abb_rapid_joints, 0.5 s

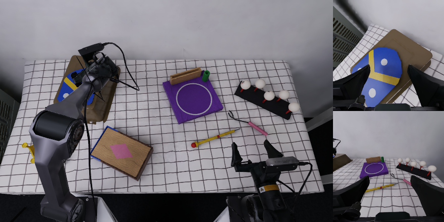R joints 4 -3 3 2 17 0, 180 -283 173, 97 8 -25, 8 -100 -3, 100. L joints -16 119 -92 44 59 -72, 483 299 132, 38 55 -75, 61 -75 -25, 92. Camera 0 3 850, 41 -2 -91, -1 -100 1
T_ROB_R: MoveAbsJ [4.0,-3.2,2.9,1.8,17.1,-0.2], vmax, fine, tool0;
T_ROB_R: g_MoveTo 100.4;
T_ROB_L: MoveAbsJ [-16.3,118.6,-91.8,44.4,59.2,-71.8], vmax, fine, tool0;
T_ROB_L: g_MoveTo 91.8;

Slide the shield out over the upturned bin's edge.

T_ROB_L: MoveAbsJ [-16.4,119.5,-89.7,46.2,57.4,-75.1], vmax, fine, tool0;
T_ROB_L: g_MoveTo 90.7;
